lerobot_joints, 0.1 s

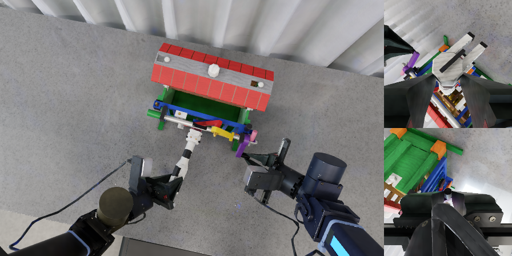R joints -3 118 51 8 -45 -88, 399 -153 119, 40 69 -60, -87 8 -49, 13. L joints -30 115 24 59 15 -46, 312 23 120, 59 -63 -51, 13 70 -70, 32. Camera 311 -16 768, 21 3 -98, 18 -98 1
{"right_j1.pos": -3.0, "right_j2.pos": 118.0, "right_j3.pos": 50.9, "right_j4.pos": 7.9, "right_j5.pos": -45.2, "right_j6.pos": -87.6, "right_grip.pos": 15, "left_j1.pos": -29.9, "left_j2.pos": 115.1, "left_j3.pos": 23.8, "left_j4.pos": 59.4, "left_j5.pos": 14.5, "left_j6.pos": -46.0, "left_grip.pos": 37}

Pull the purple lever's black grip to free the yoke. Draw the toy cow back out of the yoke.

{"right_j1.pos": -3.4, "right_j2.pos": 120.5, "right_j3.pos": 53.5, "right_j4.pos": 8.1, "right_j5.pos": -44.6, "right_j6.pos": -87.8, "right_grip.pos": 0, "left_j1.pos": -25.6, "left_j2.pos": 115.6, "left_j3.pos": 26.6, "left_j4.pos": 52.7, "left_j5.pos": 25.8, "left_j6.pos": -36.5, "left_grip.pos": 0}
